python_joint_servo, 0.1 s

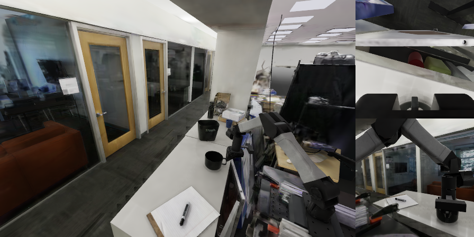R joints -40 149 109 -50 0 116, 402 -281 75, -1 1 -100, -41 91 1, 10. Camera 265 596 728, 49 -78 -39, -84 -54 2
arm.servo_j([-0.692, 2.606, 1.902, -0.880, -0.003, 2.026])
arm.gripper.move(0.010)

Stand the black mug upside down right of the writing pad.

arm.servo_j([-0.679, 2.588, 1.941, -0.928, -0.003, 2.022])
arm.gripper.move(0.007)
